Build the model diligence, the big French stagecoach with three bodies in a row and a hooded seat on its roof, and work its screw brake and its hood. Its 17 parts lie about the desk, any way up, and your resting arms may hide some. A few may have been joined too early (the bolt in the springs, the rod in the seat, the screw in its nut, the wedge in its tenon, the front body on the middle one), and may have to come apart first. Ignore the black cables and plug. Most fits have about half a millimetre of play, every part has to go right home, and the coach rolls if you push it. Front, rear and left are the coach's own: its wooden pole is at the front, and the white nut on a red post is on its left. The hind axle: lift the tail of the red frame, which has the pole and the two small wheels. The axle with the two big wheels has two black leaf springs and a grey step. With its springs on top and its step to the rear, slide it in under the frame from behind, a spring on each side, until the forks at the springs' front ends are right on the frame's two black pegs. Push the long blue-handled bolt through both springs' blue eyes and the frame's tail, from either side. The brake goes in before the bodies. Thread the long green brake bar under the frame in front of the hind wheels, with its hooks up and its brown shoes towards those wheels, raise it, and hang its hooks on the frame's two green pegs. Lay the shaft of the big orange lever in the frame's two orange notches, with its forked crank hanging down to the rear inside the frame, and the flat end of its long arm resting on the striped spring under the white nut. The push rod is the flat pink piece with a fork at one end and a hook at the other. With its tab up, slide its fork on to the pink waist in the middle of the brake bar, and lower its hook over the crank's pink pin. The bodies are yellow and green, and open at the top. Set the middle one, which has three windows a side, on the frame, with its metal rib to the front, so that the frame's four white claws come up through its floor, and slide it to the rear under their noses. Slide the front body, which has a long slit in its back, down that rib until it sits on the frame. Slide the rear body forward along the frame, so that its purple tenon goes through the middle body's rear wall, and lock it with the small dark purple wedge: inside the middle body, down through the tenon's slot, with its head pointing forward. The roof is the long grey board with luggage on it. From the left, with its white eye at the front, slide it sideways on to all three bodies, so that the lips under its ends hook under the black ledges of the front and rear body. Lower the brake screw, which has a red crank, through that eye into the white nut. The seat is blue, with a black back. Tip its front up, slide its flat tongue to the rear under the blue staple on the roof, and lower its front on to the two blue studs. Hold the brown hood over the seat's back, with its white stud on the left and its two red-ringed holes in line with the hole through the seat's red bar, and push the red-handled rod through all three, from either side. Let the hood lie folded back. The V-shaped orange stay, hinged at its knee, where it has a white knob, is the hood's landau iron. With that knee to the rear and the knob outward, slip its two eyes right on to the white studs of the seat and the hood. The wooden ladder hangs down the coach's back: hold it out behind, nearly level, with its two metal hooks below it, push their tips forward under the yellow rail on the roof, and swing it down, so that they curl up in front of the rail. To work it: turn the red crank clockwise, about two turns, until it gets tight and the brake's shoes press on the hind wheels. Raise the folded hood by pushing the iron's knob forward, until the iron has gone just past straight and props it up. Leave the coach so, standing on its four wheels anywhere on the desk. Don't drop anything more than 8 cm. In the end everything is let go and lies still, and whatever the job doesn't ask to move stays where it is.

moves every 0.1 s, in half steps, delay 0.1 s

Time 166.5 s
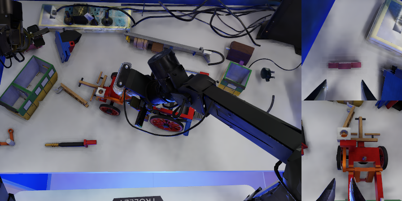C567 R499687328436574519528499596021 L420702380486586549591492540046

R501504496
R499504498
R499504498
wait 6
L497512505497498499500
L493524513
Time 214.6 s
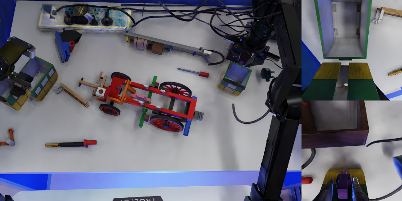C567 R587704366495599491590501457028 L422689336500600501589501454069

R500500500500500500472
R500500500500500500472
R500500500500500500486
R500500500500500500489
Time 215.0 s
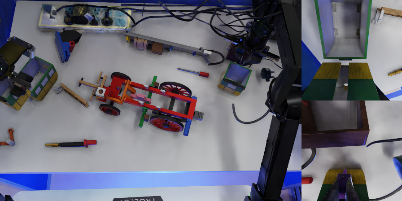C567 R587704366495599491590501457011 L422689336500600501589501454069

R500500500500500500489
R500500500500500500489
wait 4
R500492500
R500486500
R499480498
R499478498
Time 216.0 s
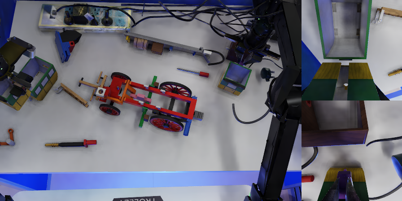C567 R587701367495600492590501457012 L422689336500600501589501454069

R501474496
R500474494
R500474494
R501474496
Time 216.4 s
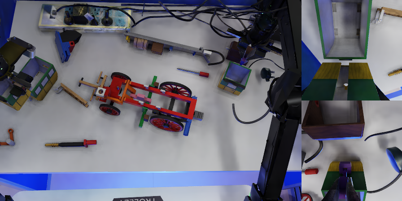C567 R587694367495600493590502457012 L422689336500600501589501454069

R500490494
R500504494
R501510496
R501508497
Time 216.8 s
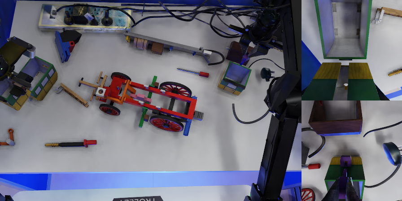C567 R587692366495600492590501457012 L422689336500600501589501454069

R501508497
R501508497
R501508497
R499504498
hold
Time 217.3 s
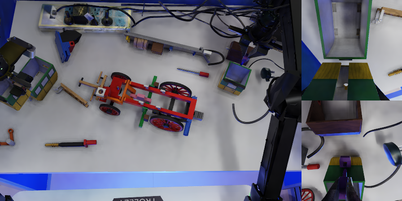C567 R587693366495599491590501457012 L422689336500600501589501454069

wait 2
R485496517511496501490 L521492479500506500490
R468492537523492501490 L539486456500512500490
R462484546528492502490 L546478452501514497490
R457474551533490504490 L552488458501514497490
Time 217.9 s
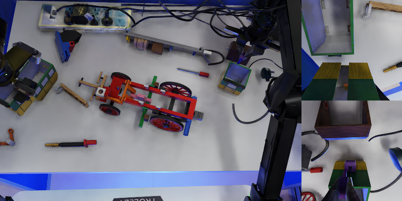C567 R582693371495600500592505461012 L428688330500600502585501448069

R457474549533490504490 L561502462499516498490
R462476546530492503490 L559504469501516497490
R458472547532492502490 L553520490504514499490
R452468547533490504490 L552536507504514499490
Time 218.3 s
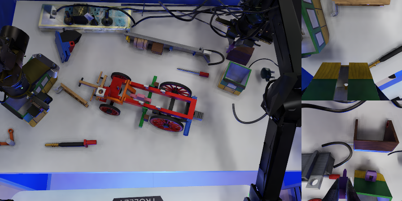C567 R575691378492598516594513467012 L438689324501600501579500439069

R455468544531490505490 L550540513502514499490
R454464542533490506490 L545544522502512499490
R452460540533490506490 L543550529504510499490
R454458540533490504490 L538548528504510499490
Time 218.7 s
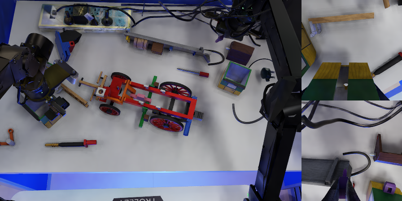C567 R566687384488594532595521476012 L447699327501600501573500432069

R445454538533488506490 L522524518
R440450536536488508490 L509506508
R451454530532490507490
R448448529532490509490
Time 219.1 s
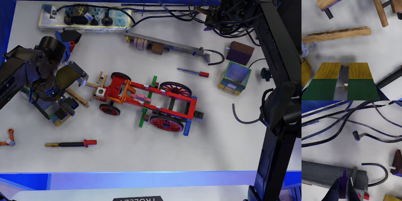C567 R556681389481587546595527488012 L450702329501600502571501430069

R441446527535488510490
R451448524532490509490
R443442520534488508490
R440438515535486510490
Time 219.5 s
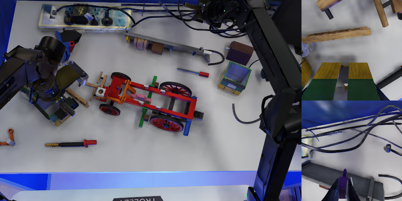C567 R547676391474577558595532499012 L450702329501600502571501430069

R448442514532488509490
R444438509532488509490
R440434504535488510490
R446438502532488509490
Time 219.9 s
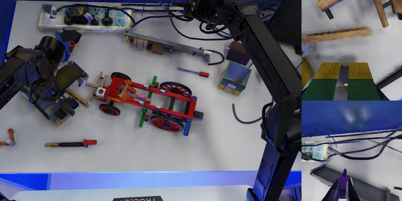C567 R537669391466566567593536512012 L450702329501600502571501430069

R446432500533486511490
R443432493533486513490
R448436493533488511490
R443432486533486513490
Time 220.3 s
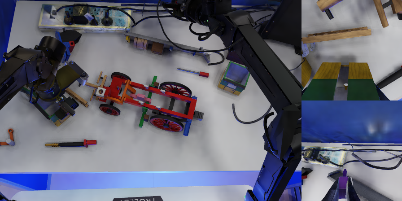C567 R526661390457553573589538525012 L450702329501600502571501430069

R443430480533486513490
R447432479531488513490
R447430473533486513490
R450432468533486513490
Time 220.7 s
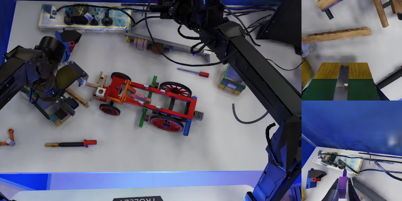C567 R517654385448539576584538538012 L450702329501600502571501430069

R450432468531486513490
R452432461532486515490
R454436454532486515490
R453436450532486515490
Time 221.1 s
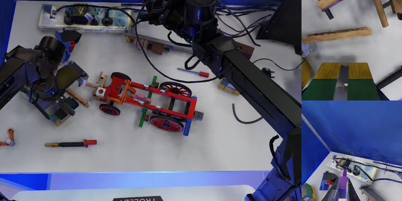C567 R507647377439524575577537551012 L450702329501600502571501430069

R455438445532486515490
R461442441529486514490
R462442439529486514490
R475452460523490512490
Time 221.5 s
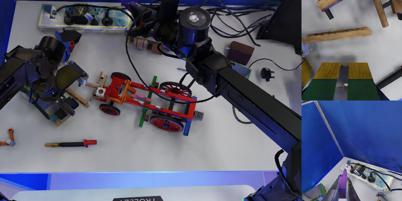C567 R499641366431510571570533563012 L450702329501600503571501430069

R477460455521490512490
R477466440523490512490
R471462427525488513490
R482460451521492512490
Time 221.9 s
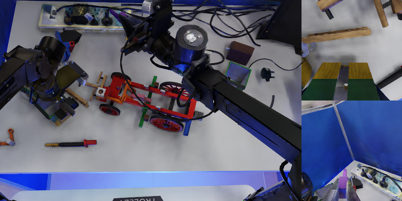C567 R493639355424500565562530572012 L450702329501600503571501430069

R489468453518494511490
R487482439518492509490
R478486425519488509490
R488478449516492510490
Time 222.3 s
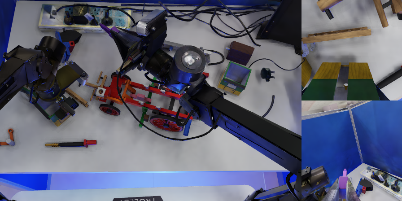C567 R490639344420493560556526578012 L450702329501600503571501430069

R494488454513494507490
R493502444512494505490
R487512433511492503490
R493498456512494505490
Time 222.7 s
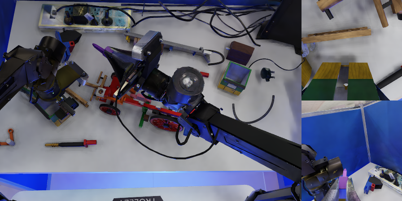C567 R487643333416492554551523583012 L450702329501600503571501430069

R497504463509496501490
R497520457506496498490
R493536445505494494490
R497518465506498498490
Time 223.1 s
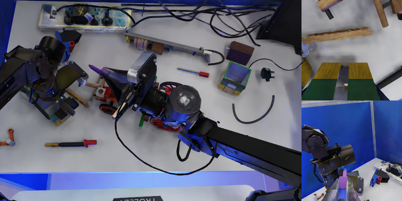C567 R486651324414495550549520585012 L450702329501600503571501430069

R500518473506500498490
R503530470505500494490
R501546462501498489490
R500524475502498493490
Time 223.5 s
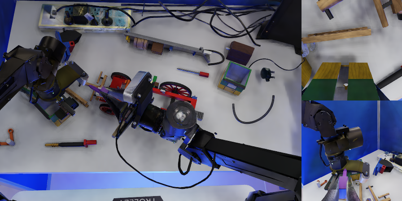C567 R485660318413502548548517586012 L450702329501600503571501430069

R502528480501500491490
R505542477500500487490
R506560471498498482490
R503538482499500490490
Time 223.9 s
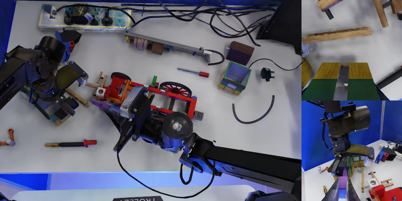C567 R486669313412512547548514587012 L450702329501600503571501430069

R505538484498500488490
R509548482499500484490
R511566476497500478490
R506542486500500485490
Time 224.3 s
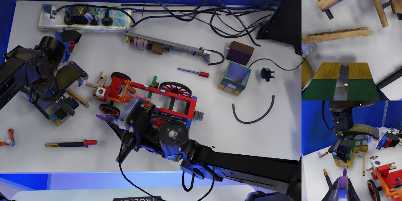C567 R487678309414522545548511587012 L450702329501600503571501430069

R510542486500500485490
R514548485499500484490
R517558480497500478490
R511540488500500485490
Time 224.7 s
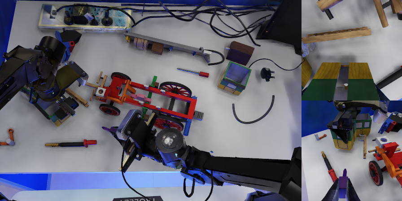C567 R490691305418537543549506587012 L450702329501600503571501430069

R510530493501500489490
R510526493501500489490
R510522493499500490490
R508520493500500492490
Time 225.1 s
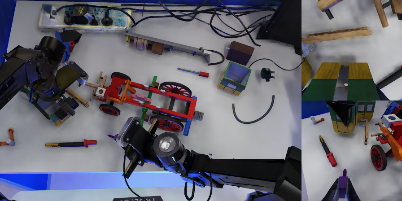C567 R493697303421545542548503588012 L450702329501600503571501430069

R505514496500500494490
R503510497
R504508499501502497490
R504508499503502497490
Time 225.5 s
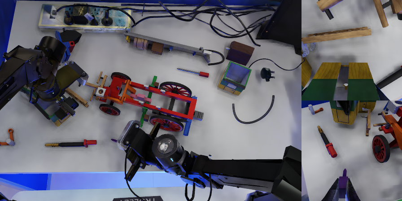C567 R494701302423549541548502588012 L450702329501600503571501430069

R502506499503500497490
R502506499
hold
R498496501
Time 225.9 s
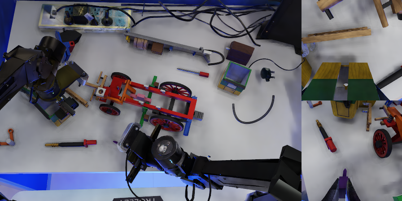C567 R495704301425552541548500588012 L450702329501600503571501430069

R496492501
R497492503
R495490504
R495490504
R497492503
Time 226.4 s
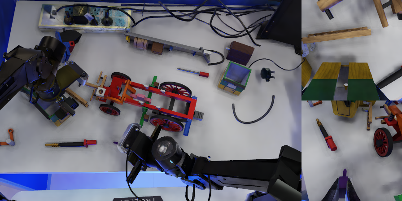C567 R495703301424551541548500588012 L450702329501600503571501430069

R499494503
hold
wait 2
R500512500 L500512500
R500522500 L500522500
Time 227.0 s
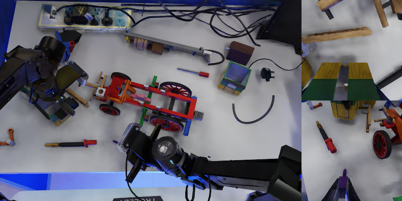C567 R495703301424550541548500588012 L450703329501600503571501430069

R500526500 L501524502
R498512501 L501516504
R498510501 L501514502
R501512502 L501516502
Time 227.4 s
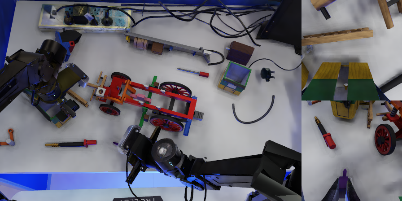C567 R494707301424550542548500588012 L450705329502600503571501430069

R500516500 L500518500
R500514500 L501516502
R500512500 L499514503
R500512500 L501516502
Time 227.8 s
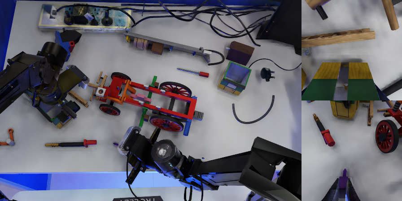C567 R495710301424550542548500588012 L450708329502600503571501430069

R500508500 L500512500
R500504500 L500508500
R502504499 L499504503
R502504499
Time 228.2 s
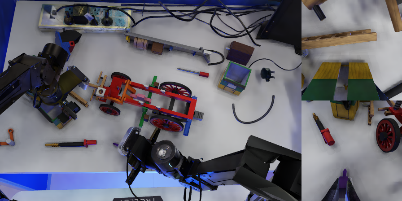C567 R494710301424549542548500588012 L450709329502600503571501430069

hold
R502504499
R502504499
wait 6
R500502500500500500519 L500500500500500500517
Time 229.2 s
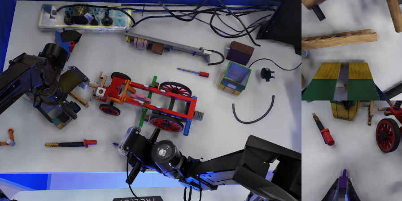C567 R494710301424549542548500588012 L450709329501600502571501430069

R500502500500500500519 L500500500500498500517
R500500500500500500514 L500500500500500500514
R496494501 L499498496
R496494501 L499498496
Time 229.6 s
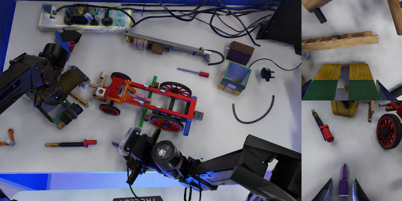C567 R495711301424551541548500588029 L450710330502600503571501430085

R496494501 L501498496
R496494501 L499498496
R512482492 L499480496
R530472482 L499460498
R540474479 L500450500
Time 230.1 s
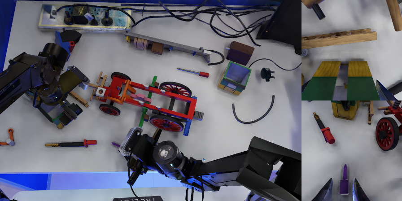C567 R497707300423548542548500588029 L450706329501600502571501430085

R538486482 L499458498
R531492484 L498468494
R520498490 L499478496
R511502494 L499480498
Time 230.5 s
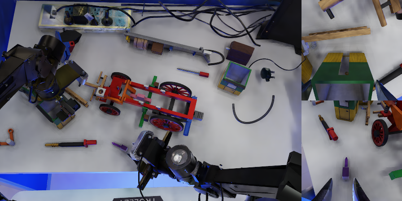C567 R502704297423548542548500588029 L450700329501600502571501430085

R506506498 L500480500
R504504499 L501478502
R504504499 L500480500
R504504499 L500482500
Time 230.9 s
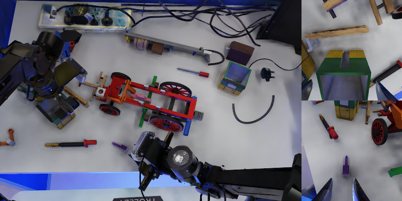C567 R503704297423549542548500588029 L450697329501600502571501430085

L500482500
L500484500
L500490500
L500494500
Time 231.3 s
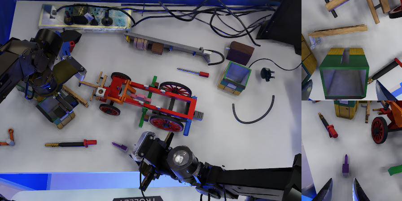C567 R503705297424550542548500588029 L450695329501600502571501430085

L501496502
L501496502
L501496502
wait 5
L483464514508492493491
L465428530519486486491
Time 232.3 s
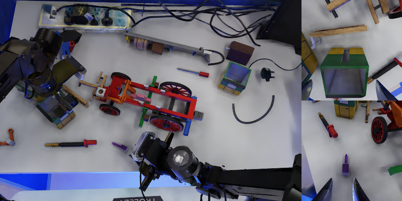C567 R503705297424550542548500588029 L449693330502600503572501431082

L454422540526482481495
L456440539525484480500
L458480540523486480500
L458504547527486479500
